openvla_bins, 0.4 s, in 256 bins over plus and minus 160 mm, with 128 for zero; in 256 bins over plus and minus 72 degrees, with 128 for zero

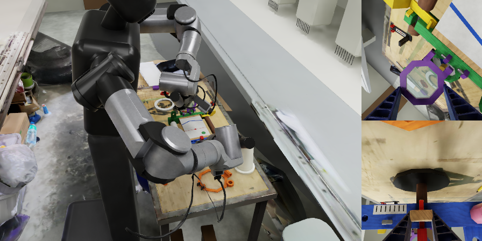R 84 97 1202, -19 14 97, -96 17 -21, 26. L 33 -80 1319, 17 19 97, -58 82 -5, 55. Camera 905, 0 -79 -62

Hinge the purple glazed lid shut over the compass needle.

128 128 128 128 128 128 0 128 134 131 128 129 128 37
